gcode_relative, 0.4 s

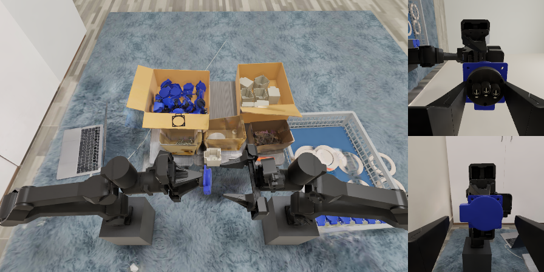R 18 -39 291, -3 99 10, 100 3 -1, 75. L 23 30 285, 4 -100 8, 0 8 100, 38. Camera -197 15 822, 55 0 -84, 0 -100 0

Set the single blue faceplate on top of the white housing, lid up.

T1 G91 G1 X0.5 Y11.4 Z-1.4 A0.0 B-0.2 C-0.6 S76.0
T2 G91 G1 X0.0 Y0.0 Z0.0 A0.0 B0.0 C0.0 S30.7
